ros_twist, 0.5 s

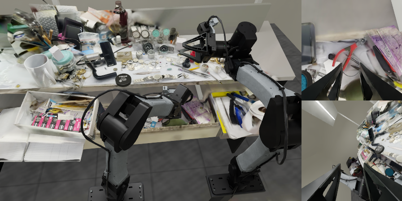R 343 -50 393, 10 99 3, 48 -2 -88, 55. L 332 -10 50, 56 -4 -82, -9 -100 -1, 41. Camera -221 122 812, 63 -6 -77, -9 -100 0

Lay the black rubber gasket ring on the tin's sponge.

right_twist: {linear: {x: 0.000, y: 0.000, z: 0.000}, angular: {x: 0.00, y: 0.00, z: 0.00}}
right_gripper: {position: 0.054}
left_twist: {linear: {x: -0.037, y: 0.136, z: 0.006}, angular: {x: 0.01, y: 0.25, z: 0.09}}
left_gripper: {position: 0.039}
